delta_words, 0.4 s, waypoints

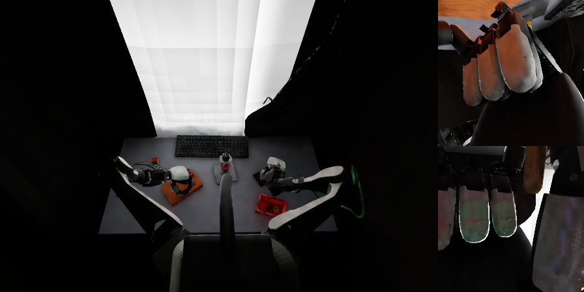R 254 1108 558, -57 74 36, -56 -2 -83, 30, tips 37 97 76, 40 45 84, 18 74 8, 34 71 -5, 48 69 -18. L -176 1117 453, 45 65 -62, 81 0 58, 26, tips 30 -95 88, 32 -46 95, 16 -73 20, 28 -76 2, 48 -71 -4. Camera 1170, 0 83 55, 100 0 0

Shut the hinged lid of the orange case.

R left 2 down 1 near 1 tipaway 0 close 14t500501500i500500500 L left 3 up 11 away 4 tipaway 0 open 20t499494501i500506502m500500500
